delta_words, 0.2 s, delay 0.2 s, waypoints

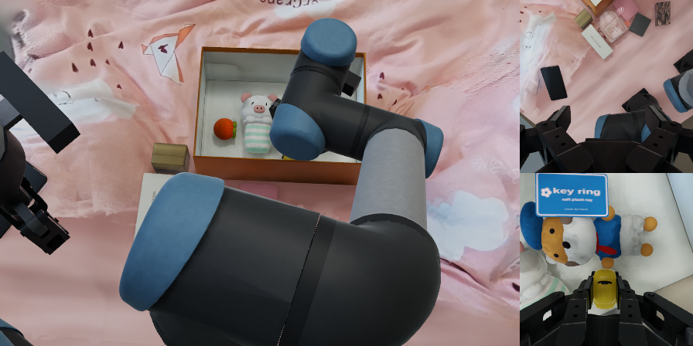R 69 1038 415, -10 99 -14, 84 0 -55, 24. L -236 609 179, 0 100 0, 70 0 -71, 85. Camera 1071, 0 94 33, 100 0 0

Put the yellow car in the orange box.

R right 1 down 7 tipaway 0 open 25 L up 1 near 1
